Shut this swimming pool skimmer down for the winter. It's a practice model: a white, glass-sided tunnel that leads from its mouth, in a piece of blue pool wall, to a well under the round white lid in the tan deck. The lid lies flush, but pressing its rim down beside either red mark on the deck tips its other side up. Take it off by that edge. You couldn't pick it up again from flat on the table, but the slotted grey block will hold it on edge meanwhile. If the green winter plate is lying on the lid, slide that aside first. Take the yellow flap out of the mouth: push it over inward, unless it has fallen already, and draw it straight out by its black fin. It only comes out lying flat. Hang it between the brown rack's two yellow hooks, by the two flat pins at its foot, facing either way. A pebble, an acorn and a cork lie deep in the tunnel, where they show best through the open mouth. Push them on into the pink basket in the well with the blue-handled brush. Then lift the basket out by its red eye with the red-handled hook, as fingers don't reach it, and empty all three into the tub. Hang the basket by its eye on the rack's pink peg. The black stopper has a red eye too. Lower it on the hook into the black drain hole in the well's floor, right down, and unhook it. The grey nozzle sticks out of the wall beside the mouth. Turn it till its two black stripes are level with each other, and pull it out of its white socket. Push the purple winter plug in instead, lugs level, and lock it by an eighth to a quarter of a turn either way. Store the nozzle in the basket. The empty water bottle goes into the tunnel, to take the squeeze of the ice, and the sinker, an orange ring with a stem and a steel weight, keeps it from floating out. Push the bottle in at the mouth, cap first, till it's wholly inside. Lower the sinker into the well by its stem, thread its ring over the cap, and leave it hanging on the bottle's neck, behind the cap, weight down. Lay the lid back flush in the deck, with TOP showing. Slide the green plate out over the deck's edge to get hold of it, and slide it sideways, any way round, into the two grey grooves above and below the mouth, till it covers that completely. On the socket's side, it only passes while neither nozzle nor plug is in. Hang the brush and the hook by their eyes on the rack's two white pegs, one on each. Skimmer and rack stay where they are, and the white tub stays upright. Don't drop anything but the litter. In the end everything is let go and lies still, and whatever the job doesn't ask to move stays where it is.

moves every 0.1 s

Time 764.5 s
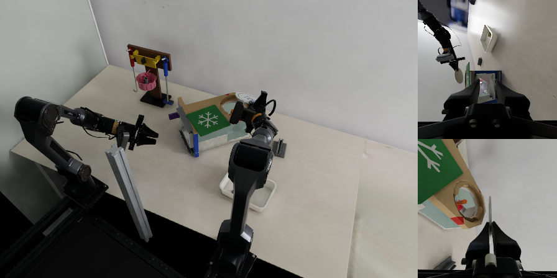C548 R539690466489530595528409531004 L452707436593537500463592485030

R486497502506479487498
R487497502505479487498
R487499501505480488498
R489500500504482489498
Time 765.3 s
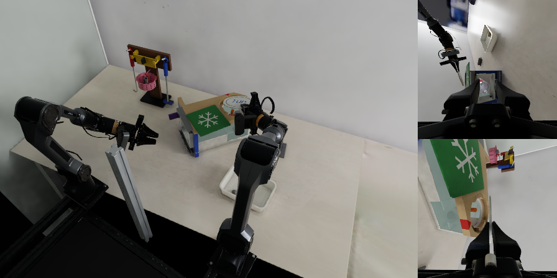C548 R532693464460530587494405530004 L452707436593537500463592485030

R496501501502490495498
R498499502502494497498
R500497503502498499498
R502496503
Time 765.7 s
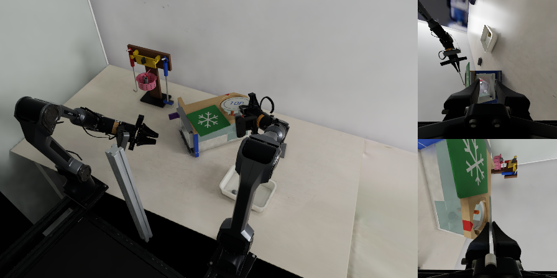C548 R531694464455532584488405529004 L452707436593537500463592485030

R502496503
R502496504
R502496504
R502496503
R502496503
R502496504
R502496504
R502496503
R502496503
R502496504
R502496504
R502496503
R502496503
R502496504
R502496504
R502496503
R502496504
R502496504
R502496503
R502496504
R502496504
R502496503
R502496503
R502496504
R501502508503500502498
R500507513504500503498
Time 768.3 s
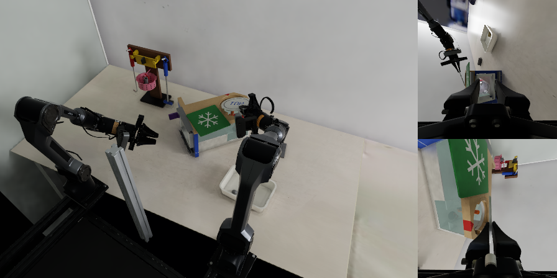C548 R531695464455531584487405529004 L452707436593537500463592485030

R499509516505500503498
R498507518505500503498
R496502517505500503498
R496501517504501503498
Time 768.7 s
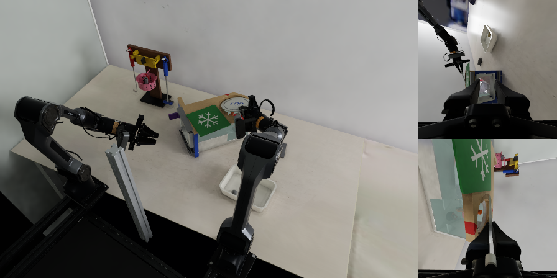C548 R531699468455528585489404526004 L452707436593537500463592485030

R497502512507501504498
R500504509510501505498
R501502506509501504498
R501499504506501503498
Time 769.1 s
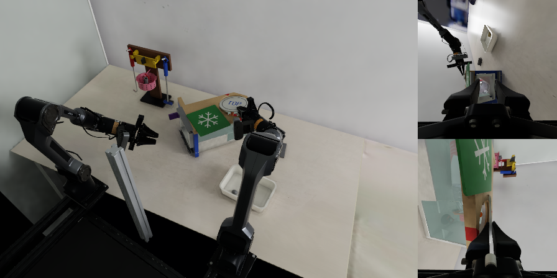C548 R529701470454521586491402519004 L452707436593537500463592485030

R502497504503501503514
R501497504502501502509
R502497504
R502497504
